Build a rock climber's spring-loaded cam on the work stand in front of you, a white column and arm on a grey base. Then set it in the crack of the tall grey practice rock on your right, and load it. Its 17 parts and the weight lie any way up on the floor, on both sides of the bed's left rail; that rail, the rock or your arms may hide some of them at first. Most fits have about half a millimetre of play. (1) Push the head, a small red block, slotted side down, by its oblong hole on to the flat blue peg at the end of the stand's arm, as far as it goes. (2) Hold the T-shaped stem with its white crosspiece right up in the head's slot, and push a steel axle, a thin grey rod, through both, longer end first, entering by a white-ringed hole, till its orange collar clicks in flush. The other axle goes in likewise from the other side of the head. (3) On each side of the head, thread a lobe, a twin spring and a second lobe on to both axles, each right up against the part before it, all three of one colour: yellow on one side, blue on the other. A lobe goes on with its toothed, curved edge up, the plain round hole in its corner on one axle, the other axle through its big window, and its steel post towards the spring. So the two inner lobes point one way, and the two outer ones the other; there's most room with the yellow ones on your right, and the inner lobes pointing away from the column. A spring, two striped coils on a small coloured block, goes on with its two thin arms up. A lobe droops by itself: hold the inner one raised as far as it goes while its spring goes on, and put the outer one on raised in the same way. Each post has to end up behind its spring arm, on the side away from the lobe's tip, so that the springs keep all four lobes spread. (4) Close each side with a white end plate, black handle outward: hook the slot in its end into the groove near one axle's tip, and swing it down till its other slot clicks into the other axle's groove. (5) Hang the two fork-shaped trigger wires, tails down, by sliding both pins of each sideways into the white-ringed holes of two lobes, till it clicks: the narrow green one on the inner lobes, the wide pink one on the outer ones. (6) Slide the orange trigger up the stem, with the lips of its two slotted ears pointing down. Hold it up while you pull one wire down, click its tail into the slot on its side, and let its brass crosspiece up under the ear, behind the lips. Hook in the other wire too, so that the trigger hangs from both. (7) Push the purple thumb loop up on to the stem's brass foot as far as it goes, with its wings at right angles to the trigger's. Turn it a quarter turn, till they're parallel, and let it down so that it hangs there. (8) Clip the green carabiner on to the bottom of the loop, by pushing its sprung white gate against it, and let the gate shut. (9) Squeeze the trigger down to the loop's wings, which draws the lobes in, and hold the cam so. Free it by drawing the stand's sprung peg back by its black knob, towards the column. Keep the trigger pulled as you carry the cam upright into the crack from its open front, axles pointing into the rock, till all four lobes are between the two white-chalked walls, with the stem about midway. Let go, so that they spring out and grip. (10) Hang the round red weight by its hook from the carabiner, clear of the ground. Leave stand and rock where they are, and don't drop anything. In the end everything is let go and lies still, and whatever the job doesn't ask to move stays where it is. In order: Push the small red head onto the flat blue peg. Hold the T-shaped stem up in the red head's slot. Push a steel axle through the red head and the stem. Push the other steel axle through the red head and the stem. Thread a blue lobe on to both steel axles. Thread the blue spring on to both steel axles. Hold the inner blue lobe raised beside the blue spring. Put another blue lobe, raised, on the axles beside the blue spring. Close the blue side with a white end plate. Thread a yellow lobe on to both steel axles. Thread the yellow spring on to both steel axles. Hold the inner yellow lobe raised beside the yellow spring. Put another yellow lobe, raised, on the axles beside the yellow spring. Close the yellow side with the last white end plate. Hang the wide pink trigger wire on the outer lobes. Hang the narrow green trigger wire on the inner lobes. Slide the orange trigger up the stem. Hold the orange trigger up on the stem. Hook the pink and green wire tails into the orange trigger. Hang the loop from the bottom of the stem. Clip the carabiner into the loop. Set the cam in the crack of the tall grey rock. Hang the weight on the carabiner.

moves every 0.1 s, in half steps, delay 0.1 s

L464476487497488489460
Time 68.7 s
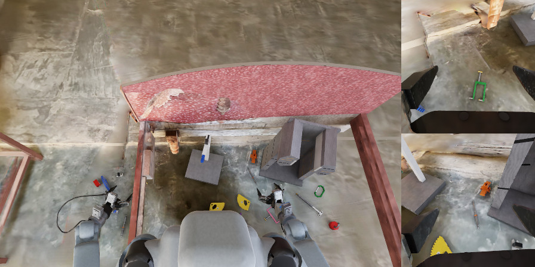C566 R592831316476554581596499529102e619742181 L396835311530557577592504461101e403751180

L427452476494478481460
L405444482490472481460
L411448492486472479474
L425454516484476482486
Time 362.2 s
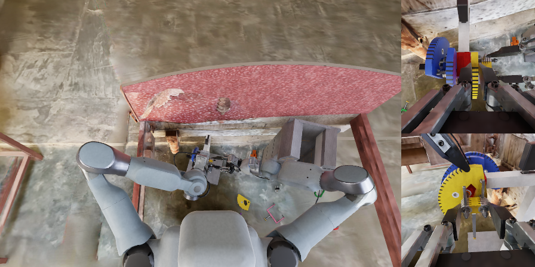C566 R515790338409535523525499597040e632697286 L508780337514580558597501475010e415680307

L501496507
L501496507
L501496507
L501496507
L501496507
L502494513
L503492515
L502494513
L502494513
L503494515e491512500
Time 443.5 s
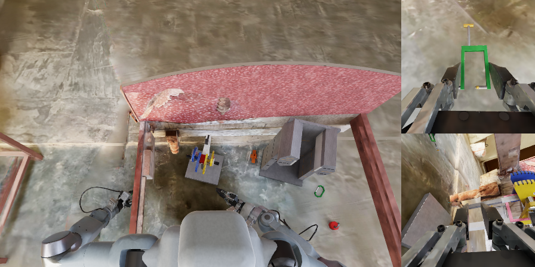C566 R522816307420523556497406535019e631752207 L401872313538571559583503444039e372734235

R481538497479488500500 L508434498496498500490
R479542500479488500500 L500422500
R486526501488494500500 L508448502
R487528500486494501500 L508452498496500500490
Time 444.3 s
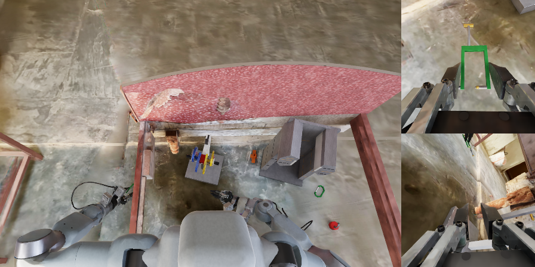C566 R516829306413535536491418557019e628761216 L401848312536575556583502445039e368708236

R481536497481490501500 L507436499496496500490
R479540500479488500500e491526550 L504422502496498500490
R488528500487492500500e498512542 L506448501
R486528501487492500500 L508448502497500501490e511440517
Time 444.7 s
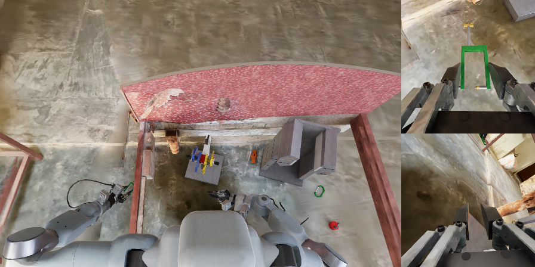C566 R512835305411538526487426566019e626765223 L401836312534577555585500447039e369695237

R482538495481490501500 L506438501496498500490e517424523
R478542499479488500500 L504422505496500500490
R488530500487492500500e491514541 L508450498
R495512504e504500527 L507450499497500501490
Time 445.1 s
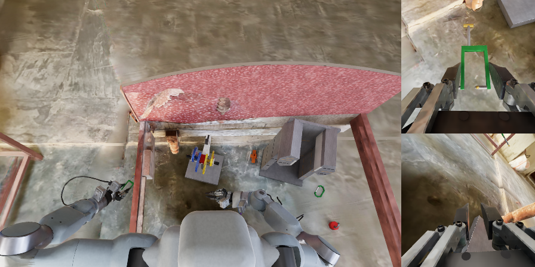C566 R509841305410540514482434573019e623769229 L401824313533578553585499447039e372682240

R500506500 L507438499496498500490
L504424505
L506452501497500501490
L507452499496498500490
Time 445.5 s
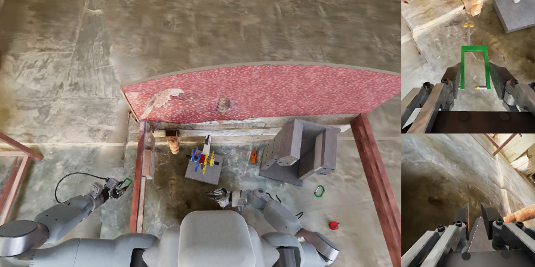C566 R509842305409540513482435574019e624769232 L402813313533580551585498448039e377669240

Re508492514 L509436500
Re510490515 L506422506497498501490
L506452501
L510452503496500498490
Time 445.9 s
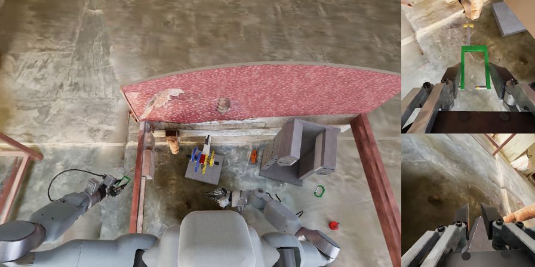C566 R509842305409540513482435574019e625768234 L403801313532581549586497449039e384658238

L511438504495500497490
L508422511497500501490
Re508492511 L508448507
Re508490514 L513450505496498498490
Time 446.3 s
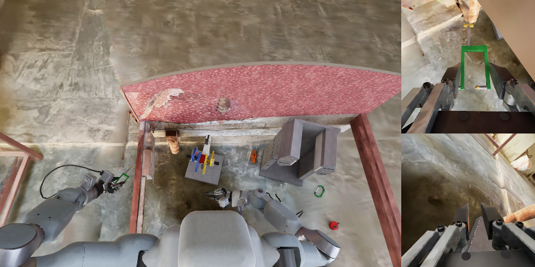C566 R508842305409540513482435574019e625768234 L404789314532582547586495450039e391650236

L518440505495498497490
L516424513496500498490
L512450507
L516452509499500497490
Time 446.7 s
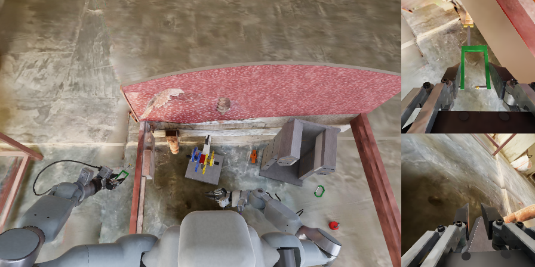C566 R509842305409540513482435574019e626767236 L407778315533583544587491451039e398643232

L526442507496498495490
Re508492511 L526428514496500495490
Re508490514 L518454510
L523460512497500496490
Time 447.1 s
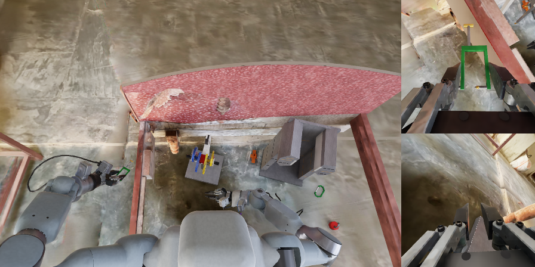C566 R509842305409540513482435574019e626766237 L411767316536584542587487452039e404638229

L539452512494498494490
L548440517494502494490
L531464510
L538478509496500495490
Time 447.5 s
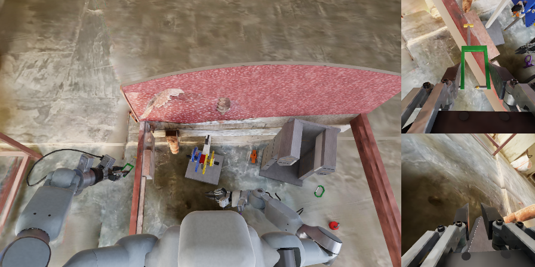C566 R509842305409540513482435574019e627765238 L418758318539584538586482452039e409634228

L557480508493498492490
Re507492513 L570478509491502491490
Re507490513 L571496504489502492490
L572512502489502494490
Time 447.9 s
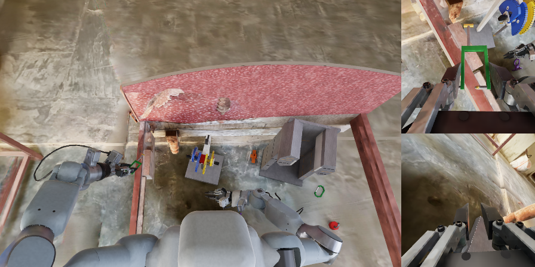C566 R509842305409540513482435574019e627765239 L429754320543583534585474454039e411633230

L574522497489500496490
L573532492489500496490
L568540487488500498490
L565546485486500497490
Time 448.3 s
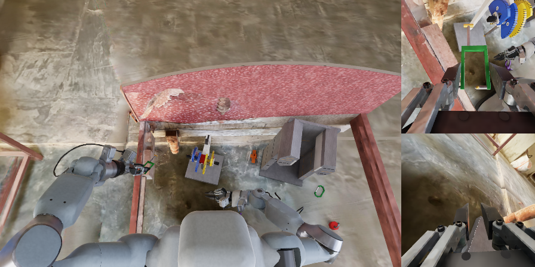C566 R509842305409540513482435574019e628764240 L442758320545584528585469457039e411633236

L542530489490502497490e488508530
Re506492510 L539534487491500500490e486510529
Re507492513 L543544487490498501490
L557554479488500500490
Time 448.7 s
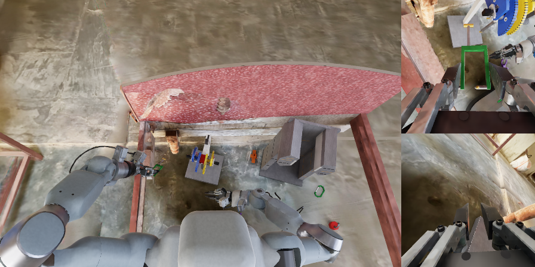C566 R509842305409540513482435574019e628764240 L451766319545586523585466460039e410634244

L538538484491500500490
L536540483491500500490
L539550487491498500490
L548560478488498500490
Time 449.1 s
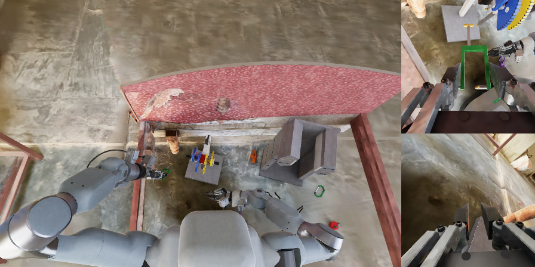C566 R509842305409540513482435574019e629763241 L459774316545588518586464463039e410636253

L534540484493498501490
L532540483493500501490e494522545
L534552484492498502490e493530560
Re505492512 L543562480490498501490
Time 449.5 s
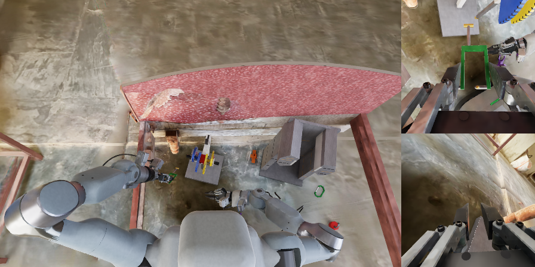C566 R509842305409540513482435574019e629763241 L465784314543589514587463467039e409640264

Re507492513 L532542483493500501490
L529544484493500501490
L530556487493496501490
L536566481490496501490
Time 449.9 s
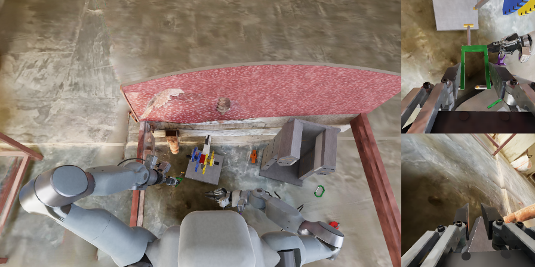C566 R509842305409540513482435574019e629762243 L472794311542590510588462470039e410646276

L526544487493500501490
L525544488493500501490e497544546
L528556490493498501490e495556554
L535566485491496500490
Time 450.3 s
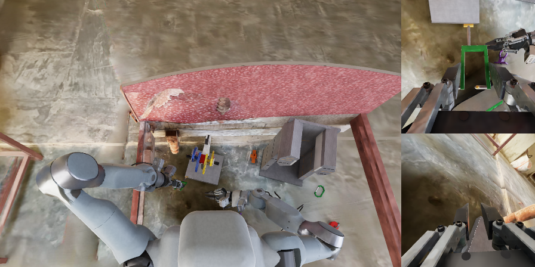C566 R509842305409540513482435574019e629762243 L477804308541591506588462473039e411654288

L524544490
Re504494509 L524544490495500502490
Re505492512 L527556492495498502490
L532568488493498501490e498580549
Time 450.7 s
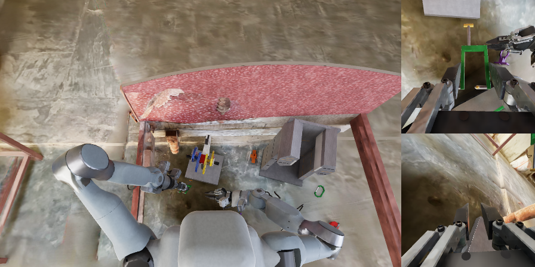C566 R509842305409540513482435574019e630762243 L482814306541591503589461477039e413664298

L521548491e484564525
L524546493496498500490
L528556490495498502490
L529564488493498501490e507576533
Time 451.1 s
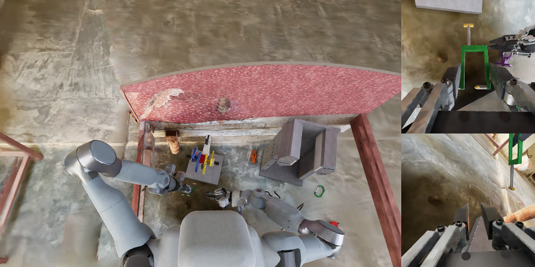C566 R509842305409540513482435574019e630761244 L486823305540591500589461479039e413675304

L520546493e490562518
L518538496496498498490
L519536494496498500490
L516536495
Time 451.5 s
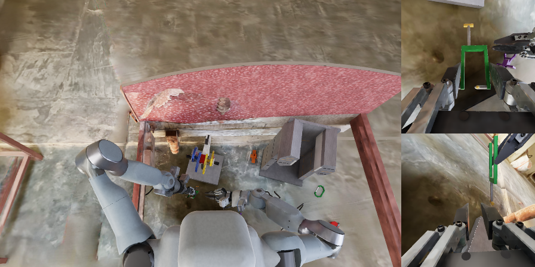C566 R509842305409540513482435574019e630761244 L491834303540591497590460481039e414688309

L513528498e489542503
Re503492511 L508522498497498501490e481540497
Re505492512 L509516496
L510514499
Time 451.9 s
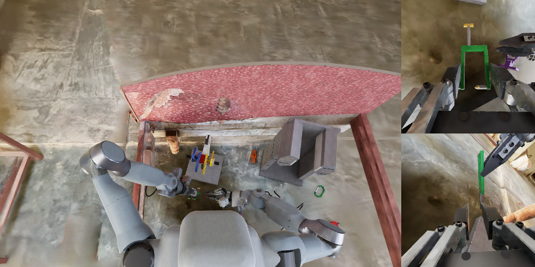C566 R509842305409540513482435574019e630761245 L493839302540592496590460483039e413695311

L505516498
L507514499e490526497
L507514499e487528495
L505510498498498499490
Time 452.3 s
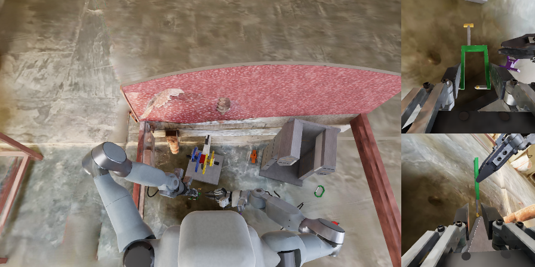C566 R509842305409540513482435574019e630761246 L495842302540592496590460483039e413699311

L503506499
L500502500
hold
hold
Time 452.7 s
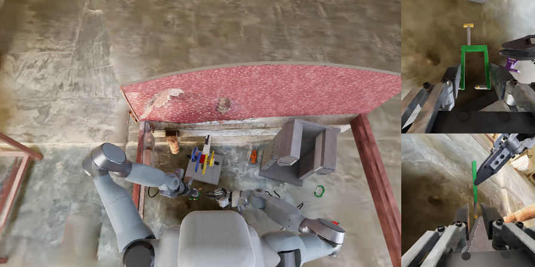C566 R509842305409540513482435574019e630761246 L495843302540592495590460483039e412701311

hold
R482506504
R468512508499498497500
R465510506
R471508507
R477510505
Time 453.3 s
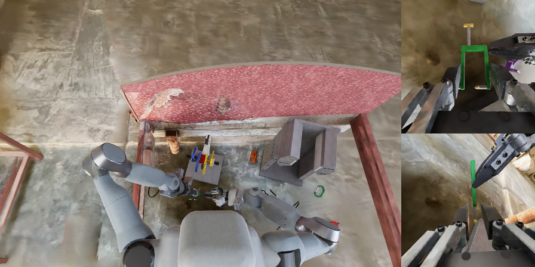C566 R504844307410541513481435574019e627764248 L495843302540592495590460484039e412701311

R478510502
R486508501
R487508500
R486508501
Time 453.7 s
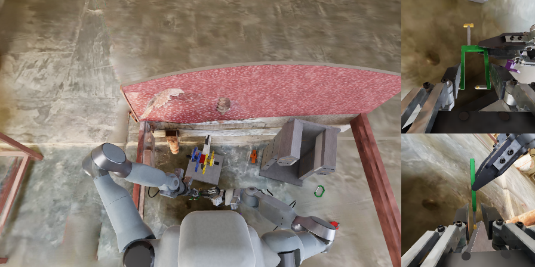C566 R500846307410541513481436574019e625767249 L495843302540592495590460484039e412701311

R484506500
R486506501
R489506499
R494504499
